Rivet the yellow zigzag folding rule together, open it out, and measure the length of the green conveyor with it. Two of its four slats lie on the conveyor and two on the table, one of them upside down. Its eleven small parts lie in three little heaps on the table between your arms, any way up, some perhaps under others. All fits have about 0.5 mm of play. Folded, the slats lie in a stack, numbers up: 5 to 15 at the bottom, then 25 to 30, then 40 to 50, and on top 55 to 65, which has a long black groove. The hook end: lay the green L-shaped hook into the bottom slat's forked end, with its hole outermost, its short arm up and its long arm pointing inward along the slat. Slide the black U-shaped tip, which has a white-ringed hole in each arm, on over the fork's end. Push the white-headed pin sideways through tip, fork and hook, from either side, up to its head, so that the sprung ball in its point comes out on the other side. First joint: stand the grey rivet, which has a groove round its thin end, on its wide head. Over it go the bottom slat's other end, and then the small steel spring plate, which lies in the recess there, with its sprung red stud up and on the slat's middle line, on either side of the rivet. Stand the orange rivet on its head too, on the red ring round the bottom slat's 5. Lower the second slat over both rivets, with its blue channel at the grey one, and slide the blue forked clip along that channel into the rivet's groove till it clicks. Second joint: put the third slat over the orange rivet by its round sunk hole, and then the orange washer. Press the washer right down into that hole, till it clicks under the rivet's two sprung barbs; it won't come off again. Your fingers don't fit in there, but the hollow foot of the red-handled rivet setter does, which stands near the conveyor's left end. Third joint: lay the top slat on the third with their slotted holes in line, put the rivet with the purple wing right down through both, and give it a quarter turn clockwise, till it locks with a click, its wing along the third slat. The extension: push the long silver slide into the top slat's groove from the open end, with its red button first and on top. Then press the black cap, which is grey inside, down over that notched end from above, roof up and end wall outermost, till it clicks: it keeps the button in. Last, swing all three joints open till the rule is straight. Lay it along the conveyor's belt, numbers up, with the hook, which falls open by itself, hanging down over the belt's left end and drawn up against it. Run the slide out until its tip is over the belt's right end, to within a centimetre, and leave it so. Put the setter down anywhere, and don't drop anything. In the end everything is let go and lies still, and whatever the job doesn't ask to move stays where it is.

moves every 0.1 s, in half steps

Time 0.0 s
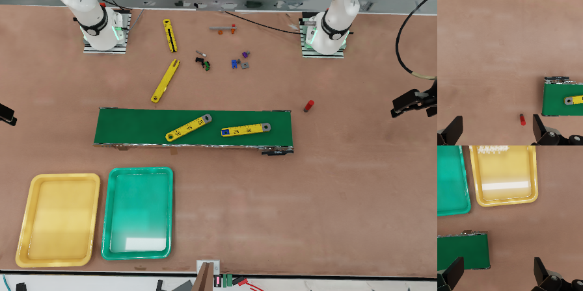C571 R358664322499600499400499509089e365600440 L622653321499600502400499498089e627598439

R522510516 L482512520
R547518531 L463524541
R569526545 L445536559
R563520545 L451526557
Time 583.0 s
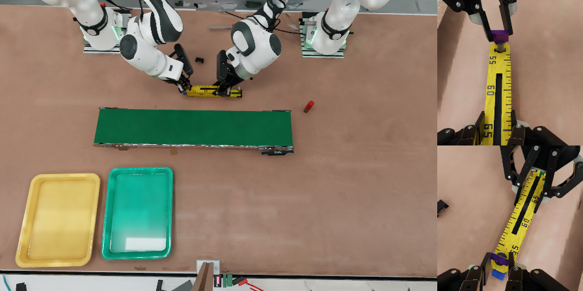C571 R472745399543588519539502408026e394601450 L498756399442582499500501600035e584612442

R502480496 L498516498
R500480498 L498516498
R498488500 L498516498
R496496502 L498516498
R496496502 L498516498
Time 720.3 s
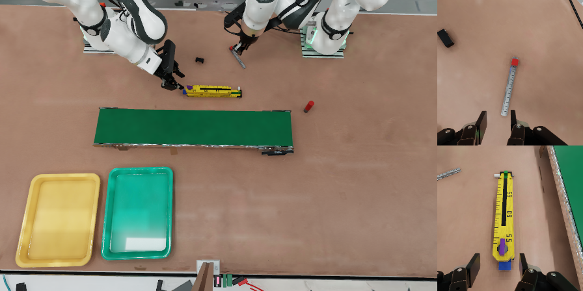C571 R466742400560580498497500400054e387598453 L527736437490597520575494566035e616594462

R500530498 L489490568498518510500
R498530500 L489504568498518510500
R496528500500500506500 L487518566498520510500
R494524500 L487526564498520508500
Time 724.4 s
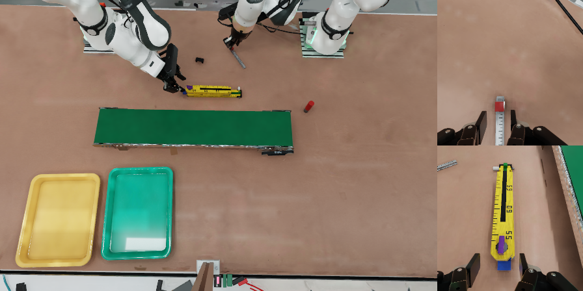C571 R466747400558581498497500400054e391600449 L520753456486597521585501552035e599599461

L496526504
L494528504
L492524504
L490524504
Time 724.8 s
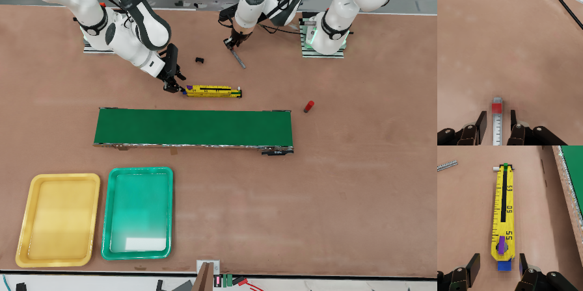C571 R467747400558581498497500400054e391600449 L521756457486597521586501551035e597600460

L488524504502502500500
L486522502
L486518500
L484516500
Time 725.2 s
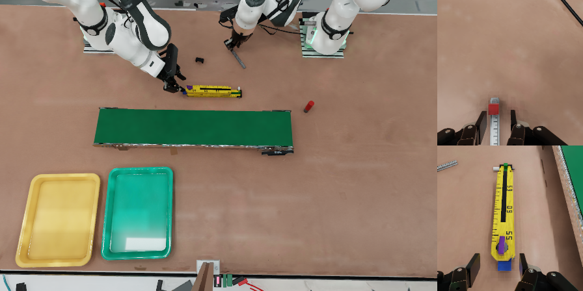C571 R467747400558581498497500400054e391600449 L521758457487597521586501550035e595601460

L482512500
L480510502
L480510502
L482510502
L482510500
L482510500
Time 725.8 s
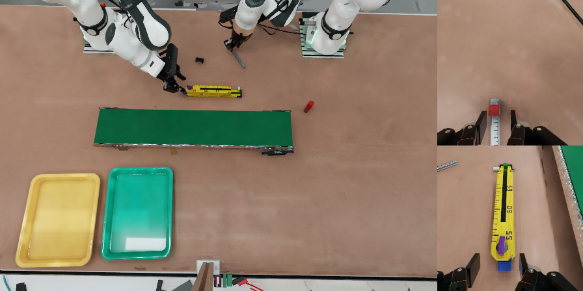C571 R467747400558581498497500400054e391600449 L521758457487597521586501550035e594601460

L484508500
L488506500
L494504500
hold
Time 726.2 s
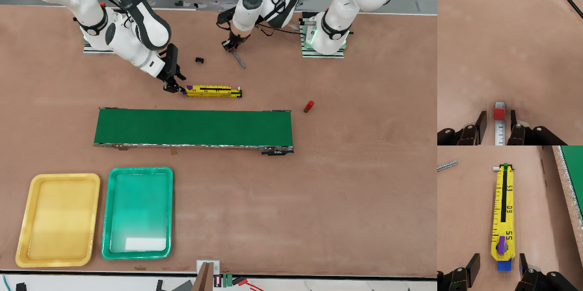C571 R467747400558581498497500400054e391600449 L519759457487597522586500551035e592603459

hold
L502496500
L504496500
L502496500
L502496500
L504496500
L502496500
L504496500
L504496500
L504496500
L504496500
L504496500
L504496500
L504496500
L504496500
L504496500
L504496500
L504496502
L504496502
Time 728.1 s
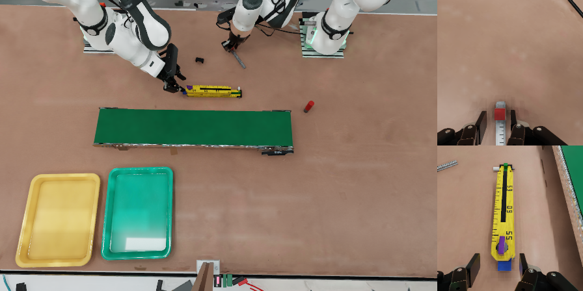C571 R467747400558581498497500400054e391600449 L519759457486597522586501551035e592603459

L504498502
hold
hold
hold
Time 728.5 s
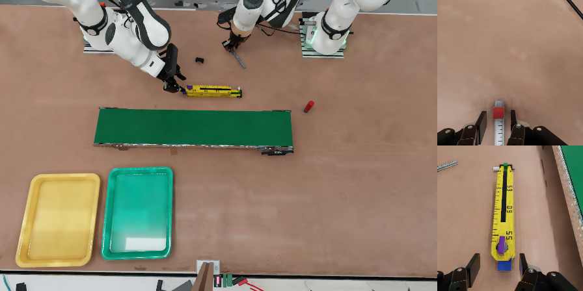C571 R467747400558581498497500400054e391600449 L519759457486597522586501551035e593602459

hold
hold
L498500502500500500465
L498500502500500500465
L498500502500500500467
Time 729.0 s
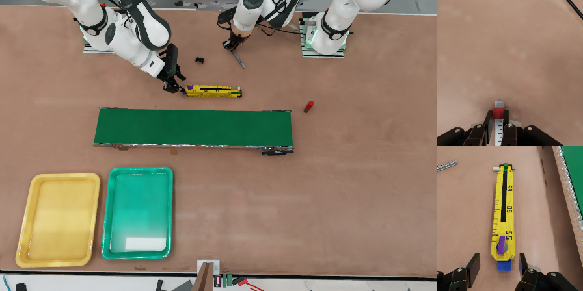C571 R467747400558581498497500400054e391600449 L519759457486597522586501550016e593602459

L498500502500500500482
L498500502500500500487
L498500500500500500487
L498500500500500500487
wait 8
L498482500
L498462498
L502420482500490498490
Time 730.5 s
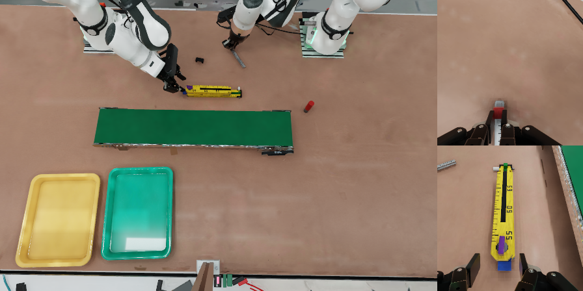C571 R467747400558581498497500400054e391600449 L518757458486596523586501551014e596601460

L507384466498482498490
L517362446496474496490
L527356438496472498490
L537388425494464496490
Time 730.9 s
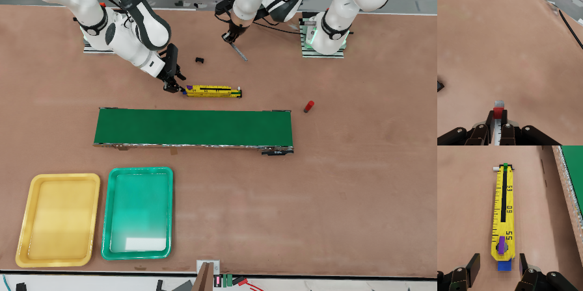C571 R467747400558581498497500400054e391600449 L517738451484597521580500561014e610596462

L542426411494460496490
L537466427494468496490
L535494421496466496490
L530506415496462494490
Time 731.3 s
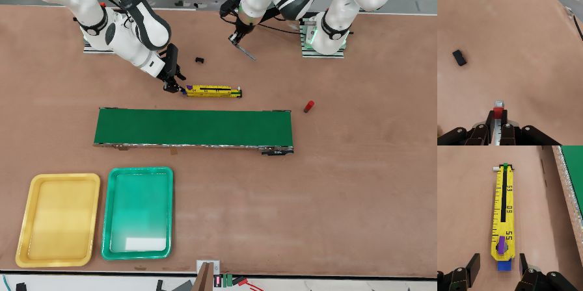C571 R467747400558581498497500400054e391600449 L521730441481597517567500574014e620594464

L525508422496466494490
L522506412494462496490
L520506406494458498490
L516506416494464498490
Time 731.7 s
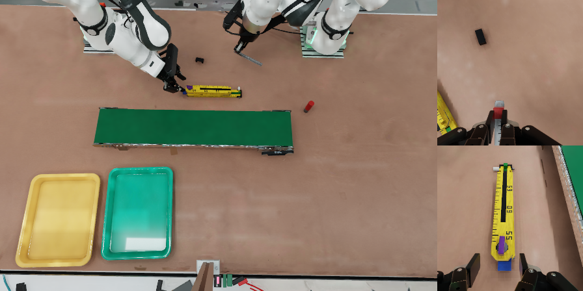C571 R467747400558581498497500400054e391600449 L524730430480597514552499586014e620594463

L520508410494462500490
L520508404494460500490
L516510416494464500490
L518514410496462498490
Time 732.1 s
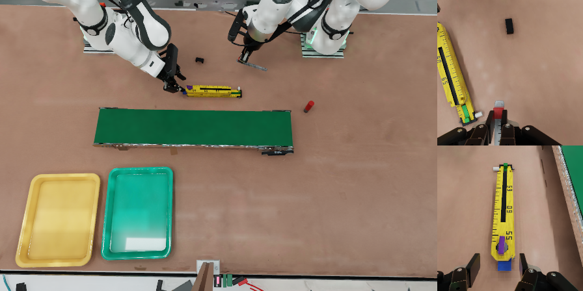C571 R467747400558581498497500400054e391600449 L526729419476597509535500594014e621594462

L518520404496460498490
L514522416496466498490
L513546418496470498490
L509570422496470498490
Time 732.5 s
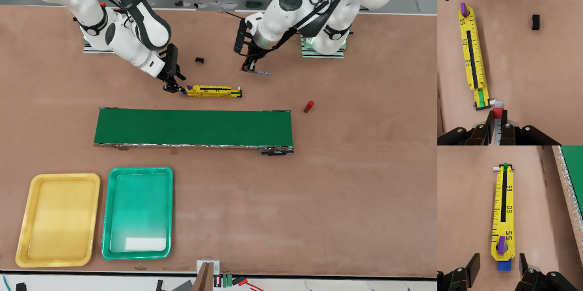C571 R467747400558581498497500400054e391600449 L529730409474596505519500598014e620594460

L505578430498472498490
L497590440498476498490
L489588450498482498490
L481580454498488500490
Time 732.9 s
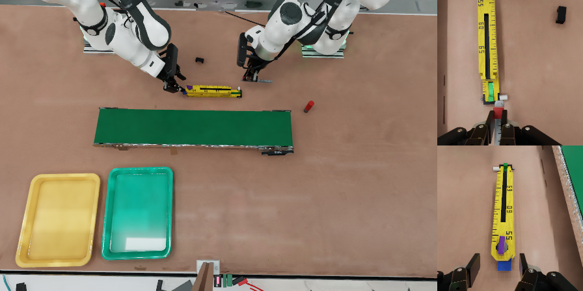C571 R467747400558581498497500400054e391600449 L531738403474597502508500600014e613595456

L477570458498492500490
L477554466
L471544473
L470536477
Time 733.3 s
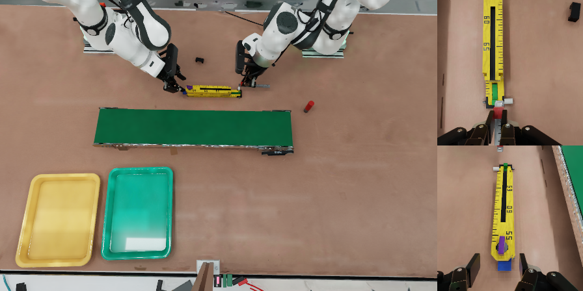C571 R467747400558581498497500400054e391600449 L529745401474596502504499600014e606598452

L468532479
L470532479
L472532481
L472534481
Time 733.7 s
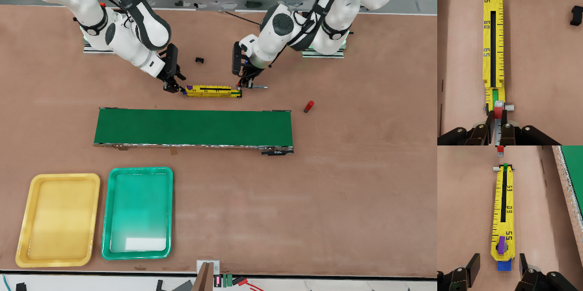C571 R467747400558581498497500400054e391600449 L526746401474596502504499600014e604599451

L472534481
L476532480
L480528482
L484526482
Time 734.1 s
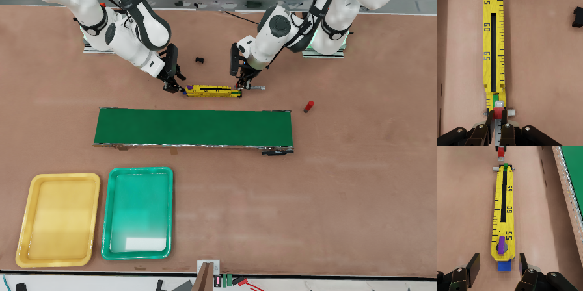C571 R467747400558581498497500400054e391600449 L525747400474596502505499600014e602600450

L486524484
L488524484
L488524484
L490522486
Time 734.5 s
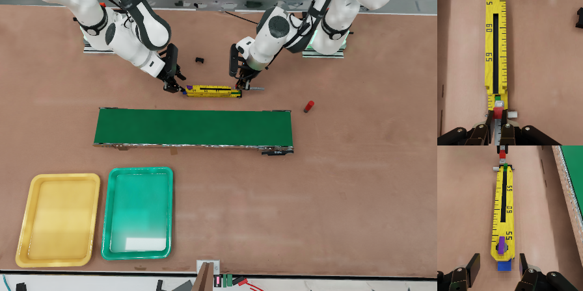C571 R467747400558581498497500400054e391600449 L524748399474596501504500600014e600601449

L492518490
L496510494
L498502496
L500496500
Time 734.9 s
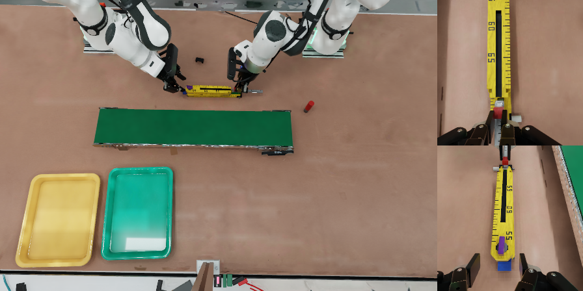C571 R467747400558581498497500400054e391600449 L522751398474597500504501600014e597602447

L502492500
L504492502
L504492502
L504492502
L504492502
L504492502
L504494502
L504494502
L504494502
L506494502
L506496504
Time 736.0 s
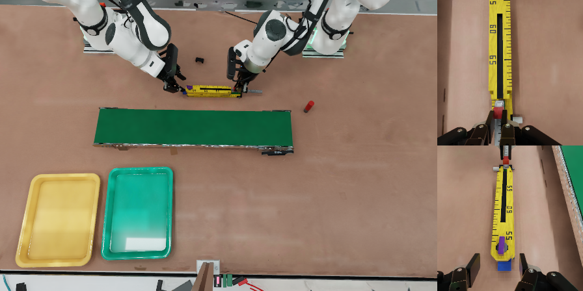C571 R467747400558581498497500400054e391600449 L522750398473596500504501600014e598602447

L508500504
L508502506
L506502506
L504500504
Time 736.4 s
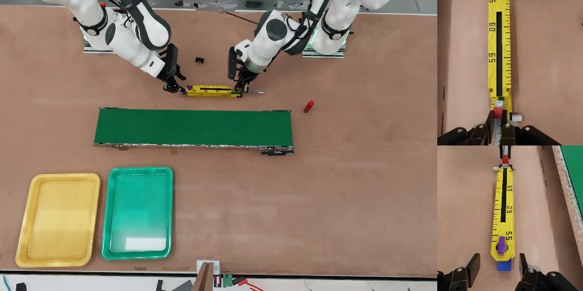C571 R467747400558581498497500400054e391600449 L523750398474597500504501600014e598602447

hold
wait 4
R506508498
R512516498
R516524498
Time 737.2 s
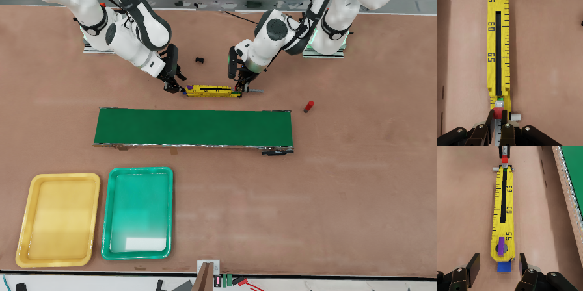C571 R467747400558581498497500400054e391601449 L523750398474597500504501600014e598602448

R520532500
R522536500
R522538498
R516530498
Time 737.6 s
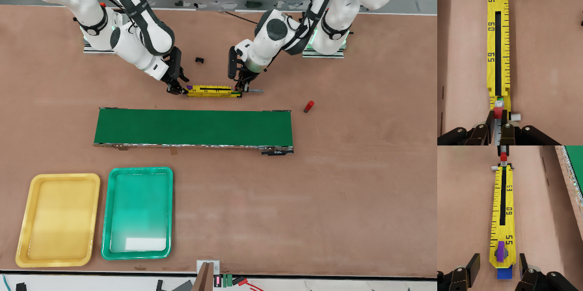C571 R470751400559581499496502400054e394603446 L523750398474597500504501600014e598602448

R514526498
R514522498
R514520498
R510516498
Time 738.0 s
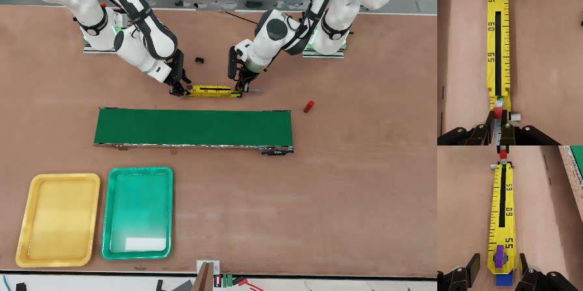C571 R472754400559581499496502400054e397604443 L523750398474597500504501600014e598602448

R510518498494498502500
R508520496494498502500
R506516496494498502500
R504516496496498502500
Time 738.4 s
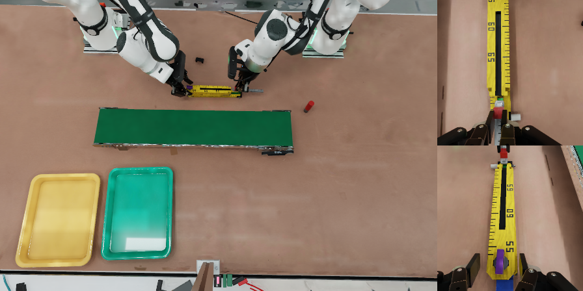C571 R473756400559581499496502400054e398606442 L523750398474597500504501600014e598602448

R502512496496498502500
R500510496494498502500
R500508496494498502500
R498506496494498502500
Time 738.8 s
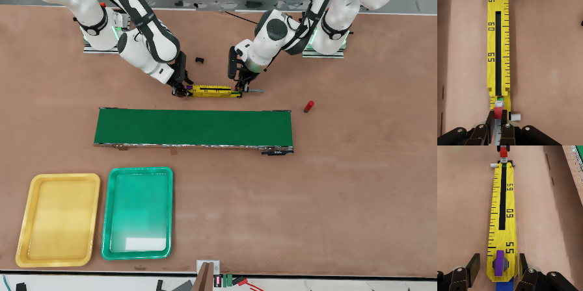C571 R474756400559581499496502400054e399606441 L523750398474597500504501600014e598602448

R498506496494498502500
R498506496494498502500
R498506496
R498504498
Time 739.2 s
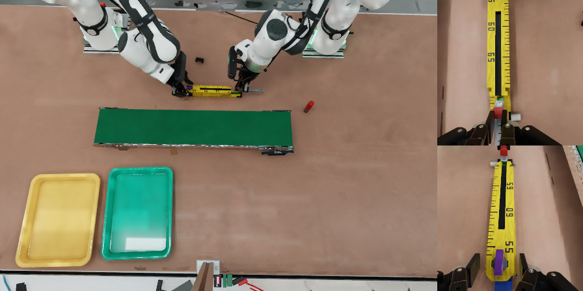C571 R474757400558581498497500400054e400606442 L523750398474597500504501600014e598602448

R500504498
hold
hold
hold
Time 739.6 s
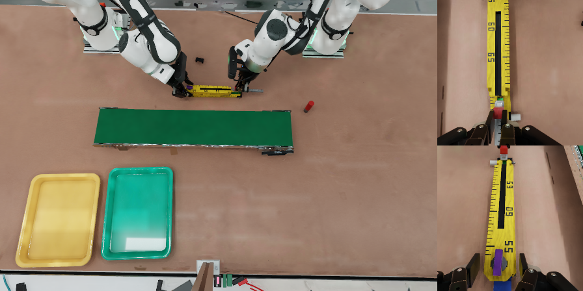C571 R474757399558581498497499400054e400607441 L523750398474597500504501600014e598602448

hold
hold
R500498500500500500460
R500498500500500500460
R500498500500500500460
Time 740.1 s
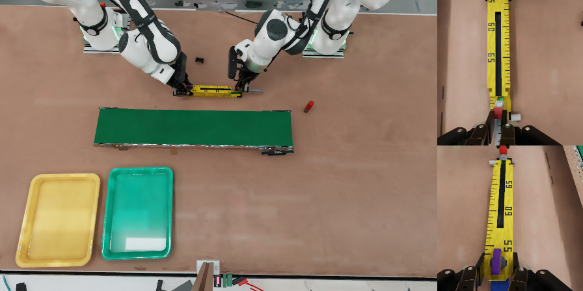C571 R474757399558581498497499400036e400607441 L523750398474597500504501600014e598602448

R500498502502500500464
R498500502502500500465
R498500502502500500465
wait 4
R498504502
R498508502
R498512502
R498516502
R498516502
R498514502
R498514502
R498514502
R498514502
R498514502
R498514502
R498514502
R498514502 L496502500
R498514502 L492500500
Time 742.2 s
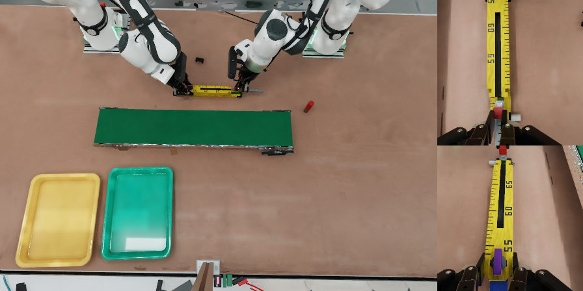C571 R474757399558581498497499400035e400607441 L523750398474596500504501600014e598602448

R498514502 L488502500
R498514502 L486502500
R498514502 L486504500
R498514502 L486506500
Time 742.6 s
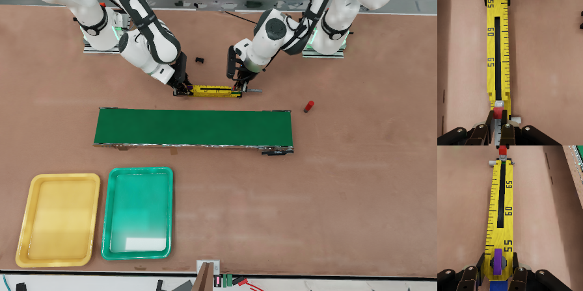C571 R474757399558581498497499400035e400607441 L522749398473596500505501600014e598602448

R498514502 L488506500
R498514502 L486508500
R498514502 L486508500
R498514502 L484508500
R498514502 L484510500
R498514502 L484510500
R498514502 L482510500
R498514502 L482512500
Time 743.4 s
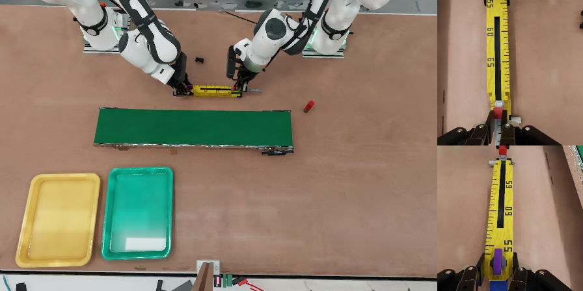C571 R474757399558581498497499400035e400607441 L522749398474596500505501600014e598602448

R498514502 L480512500
R498514502 L480512500
R498514502 L478512500
R498514502 L478514500
R498514502 L478514500
R498514502 L478514500
R498514502 L478514500
R498514502 L478514500
R498514502 L478514500
R498514502 L478514500
R498514502 L478514500
R498514502 L478514500
R498514502 L488512500
R498514502 L494512498
R498514502 L500512498
R498514502 L506510498
R498514502 L512510498
R498514502 L512510498
R498514502 L512510498
R498514502 L504510500
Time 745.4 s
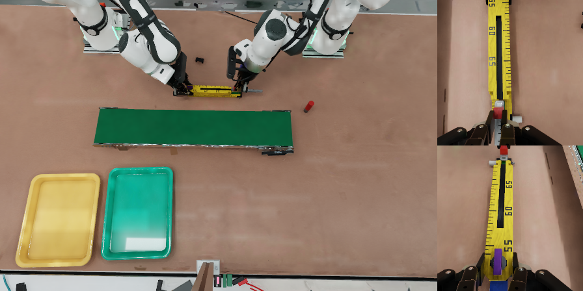C571 R474757399558581498497499400035e400607441 L522749398474596500505501600014e598602448

R498514502 L498510502
R498514502 L498510502
R498514502 L498510502
R498514502 L500510500
R498514502 L500510500
R498514502 L500510500
R498514502 L500510500
R498514502 L500510500
R498514502 L500510500
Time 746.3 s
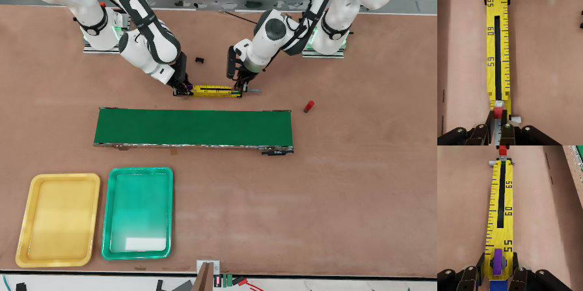C571 R474757399558581498497499400035e400607441 L522750398474597501505501600014e598602447

R498514502 L500508498
R498514502 L498506498
R498514502 L496502496
R498514502 L496500496
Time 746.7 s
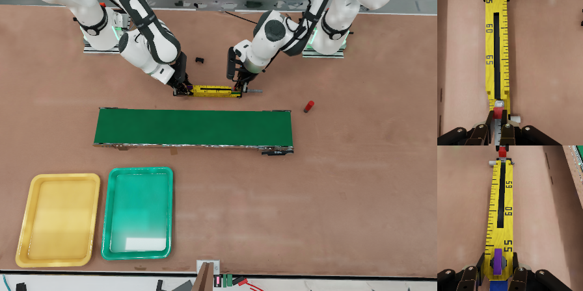C571 R474757399558581498497499400035e400607441 L522751398474597501505500600014e598602447

R498514502 L496498496
R498514502
R498514502
R498514502
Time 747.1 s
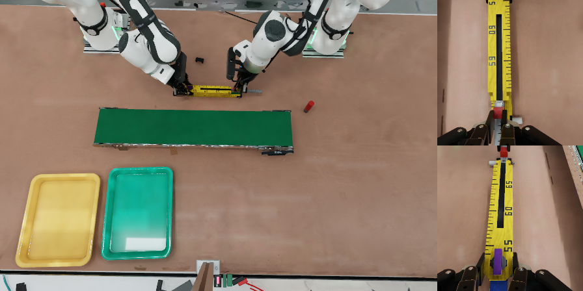C571 R474757399558581498497499400035e400607441 L522751398474597500504501600014e597602447

R498514502
R498514502
R498514502 L496500504
R498514502 L492500506
R498514502 L488500504
R498514502 L484500504
R498514502 L478500504
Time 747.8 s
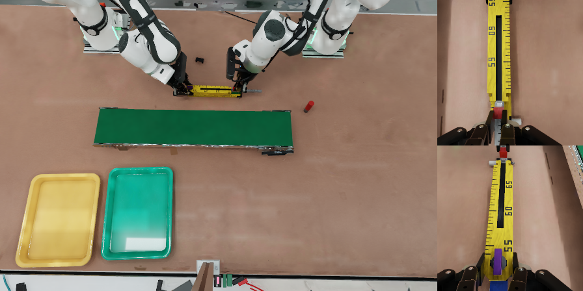C571 R474757399558581498497499400035e400607441 L521751398474596500504501600014e597602447

R498514502 L472500505
R498514502 L472500505
R498514502 L472500505
R498514502 L472500503
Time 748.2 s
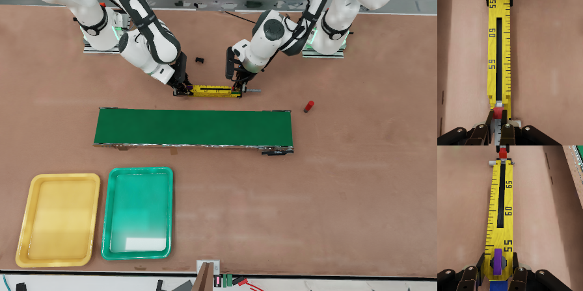C571 R474757399558581498497499400035e400607441 L520750398473596500503501600014e597603447

R498514502 L478502502
R498514502 L492504500
R498514502 L506504500
R498514502 L514502500
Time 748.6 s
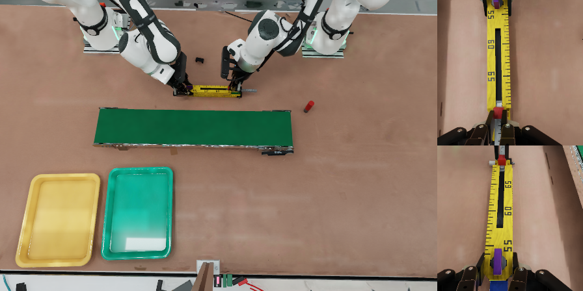C571 R474757399558581498497499400035e400607441 L516750399473596500504501600014e595604447

R498514502 L516502500
R498514502 L516502500
R498514502 L516502500
R498514502 L516502500
R498514502 L514502500
R498514502 L502500500
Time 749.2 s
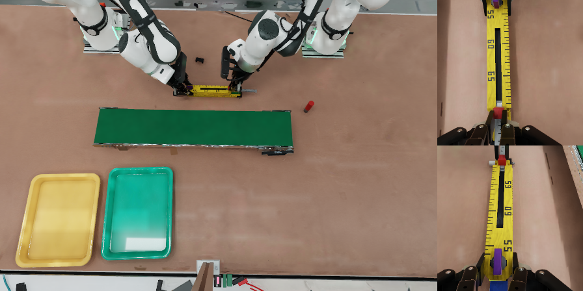C571 R474757399558581498497499400035e400607441 L516750399473596500504501600014e595604447

R498514502 L490500500
R498514502 L478500500
R498514502 L466500501
R498514502 L454500501
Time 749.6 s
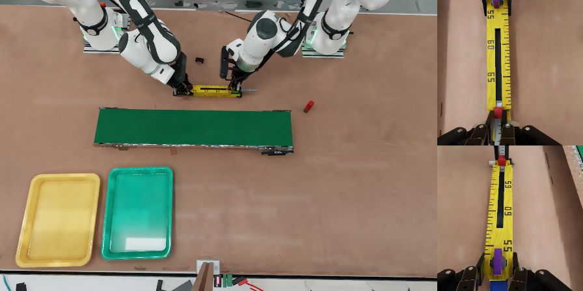C571 R474757399558581498497499400035e400607441 L515750399474597500504501600014e594604447

R498514502 L446500501
R498514502 L442498501502498502490
R498514502 L440498501
R498514502 L450498501
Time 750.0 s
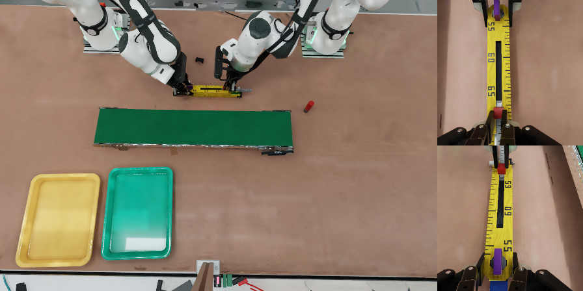C571 R474757399558581498497499400035e400607441 L510750399474597500503501600014e592605447

R498514502 L454498503
R498514502 L458498503
R498514502 L460498503
R498514502 L464498503
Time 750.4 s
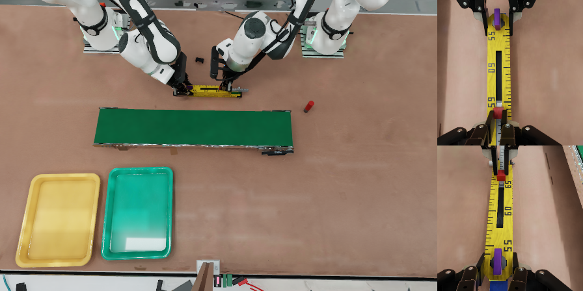C571 R474757399558581498497499400035e400607441 L506750399474597500503501600014e590606446

R498514502 L464498503
R498514502 L464498503
R498514502 L464498503
R498514502 L466498503
